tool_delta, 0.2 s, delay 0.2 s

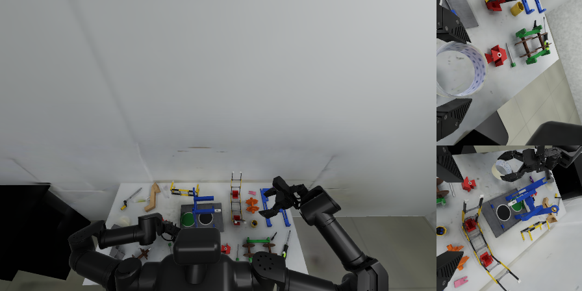R 235 911 413, -59 79 14, 39 13 91, 108. L -68 1134 261, 69 70 -17, -37 14 -92, 87. Camera 1232, 2 74 67, 100 -2 0

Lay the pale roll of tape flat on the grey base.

R555483533512510515501 L502484453503490523459
